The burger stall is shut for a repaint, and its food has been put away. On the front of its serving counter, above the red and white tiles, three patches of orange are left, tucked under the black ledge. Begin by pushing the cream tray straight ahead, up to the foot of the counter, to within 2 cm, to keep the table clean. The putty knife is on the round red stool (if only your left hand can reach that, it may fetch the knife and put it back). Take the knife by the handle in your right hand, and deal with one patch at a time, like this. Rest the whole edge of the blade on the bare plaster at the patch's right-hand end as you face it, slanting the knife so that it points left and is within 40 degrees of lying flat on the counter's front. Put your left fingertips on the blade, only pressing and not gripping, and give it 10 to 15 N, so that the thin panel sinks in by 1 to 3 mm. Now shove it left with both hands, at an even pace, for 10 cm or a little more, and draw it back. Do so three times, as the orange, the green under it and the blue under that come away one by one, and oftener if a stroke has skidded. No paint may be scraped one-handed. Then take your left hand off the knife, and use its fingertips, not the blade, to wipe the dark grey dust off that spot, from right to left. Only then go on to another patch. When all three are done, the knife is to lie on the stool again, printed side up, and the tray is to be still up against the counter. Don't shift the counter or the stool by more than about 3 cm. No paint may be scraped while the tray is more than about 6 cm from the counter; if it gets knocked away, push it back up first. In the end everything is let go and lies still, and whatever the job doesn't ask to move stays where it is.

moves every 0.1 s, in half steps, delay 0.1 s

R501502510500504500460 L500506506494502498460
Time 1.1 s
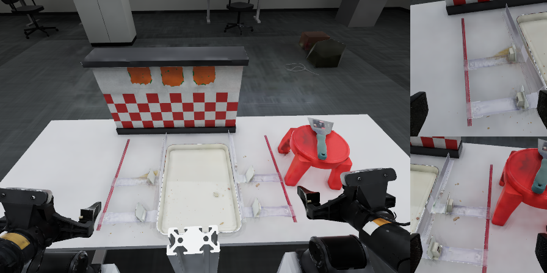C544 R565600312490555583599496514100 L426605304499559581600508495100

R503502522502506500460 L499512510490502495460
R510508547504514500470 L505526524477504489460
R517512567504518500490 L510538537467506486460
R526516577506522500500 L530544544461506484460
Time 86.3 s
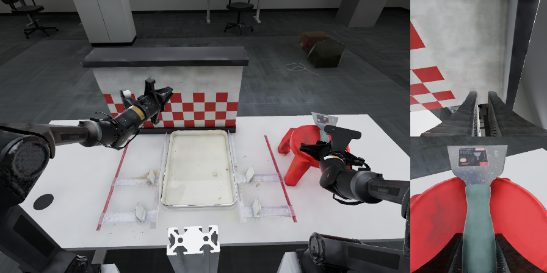C544 R594618361533546583593500463027 L470587394552499585510401492009

R496522506
R496522504
R496520504498494500490
R496514506
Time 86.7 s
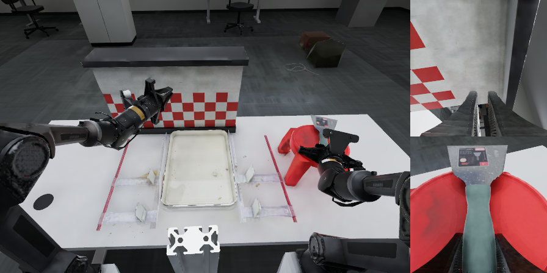C544 R594621361533546583593500463027 L470587394552499585510401492009

R496508506
R494506506
R494506506
R494506504
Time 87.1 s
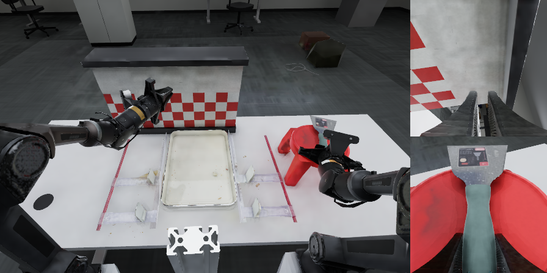C544 R594622361532546583593501464027 L470587394552499585510401492009

R494506504
R496504504
R496502504
hold
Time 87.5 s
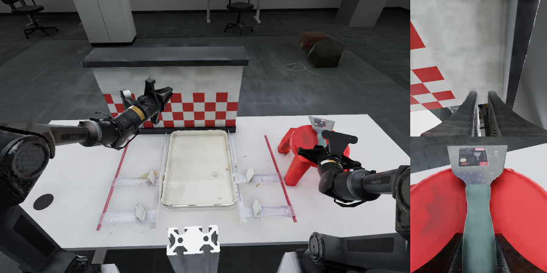C544 R594623361531546583594500465027 L470587394552499585510401492009

hold
hold
R500500500500500500529
R500500500500500500529
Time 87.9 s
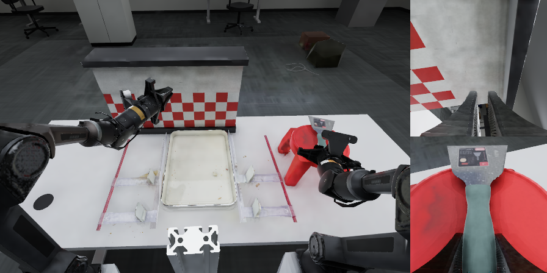C544 R594623361531546583594500465029 L470587394552499585510401492009

R500500500500500500523
hold
hold
hold
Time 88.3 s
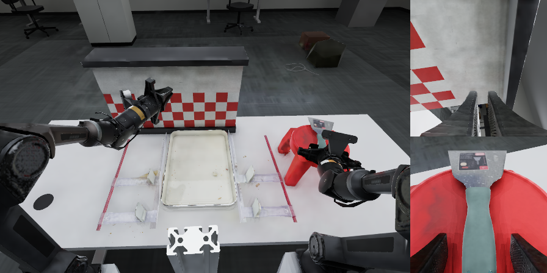C544 R594622361531546583594500465055 L470587394552499585510401492009

hold
R498498498
R498494498502500500500
R495464486508502496500
R493432476514502495500
R492424468514502493500
R492434466512502495500
R493462478506500498500
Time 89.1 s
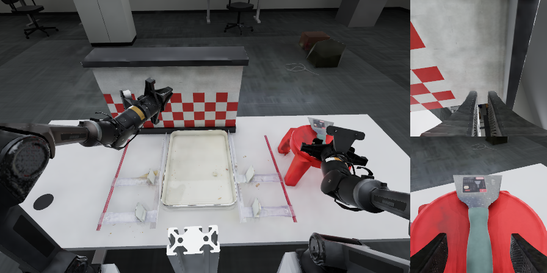C544 R593612358533537587594499465055 L470587394552499585510401492009

R497484488
R498496496
R498496498
R498496498
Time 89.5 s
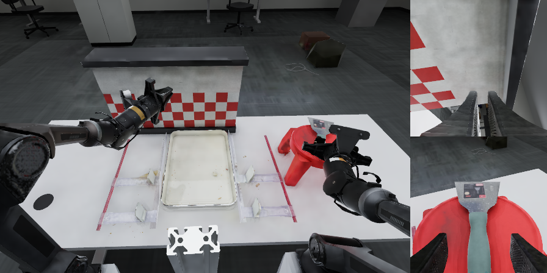C544 R592609356533536587594500465055 L470587394552499585510401492009

R500496498
hold
hold
hold
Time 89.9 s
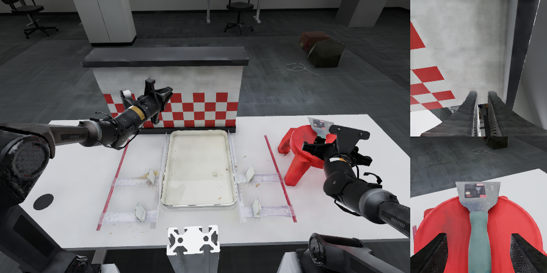C544 R592609356533536587594500465055 L470587394552499585510401492009

hold
hold
hold
hold
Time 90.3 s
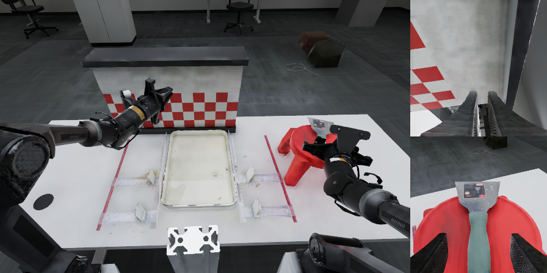C544 R592609356533536587594500465055 L470587394552499585510401492009

hold
hold
hold
hold
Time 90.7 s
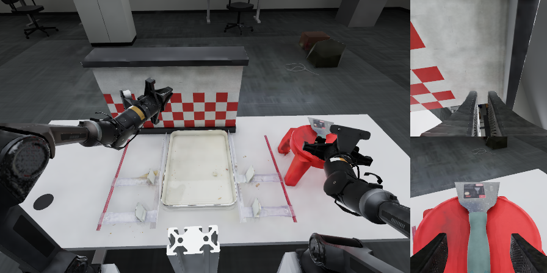C544 R592608356533536587594499465055 L470587394552499585510401492009

hold
hold
hold
hold
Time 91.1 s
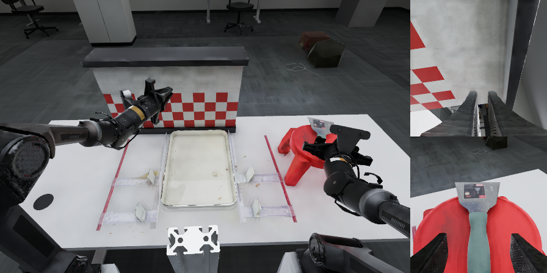C544 R592608356533536587594499465055 L470587394552499585510401492009

hold
hold
hold
hold
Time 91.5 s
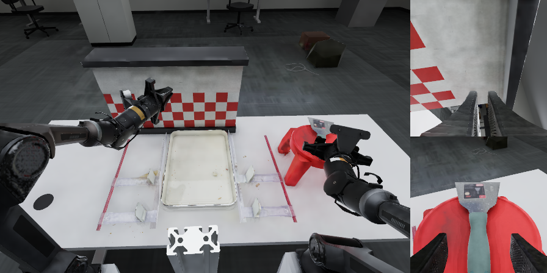C544 R592608356533536587594499465055 L470587394552499585510401492009

done
